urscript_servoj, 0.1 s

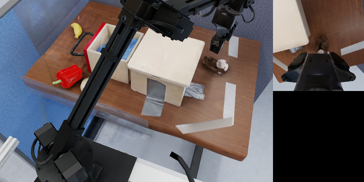R joints -24 41 -35 4 83 -101, 415 -174 105, 0 3 -100, 98 -21 -1, 55. Camera -81 -176 520, 53 25 -81, 43 -90 0
servoj([-0.4190, 0.7218, -0.6054, 0.0679, 1.4545, -1.7682])
rq_move(4)

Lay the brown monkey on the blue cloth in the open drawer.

servoj([-0.4271, 0.7324, -0.5873, 0.0558, 1.4074, -1.7512])
rq_move(0)
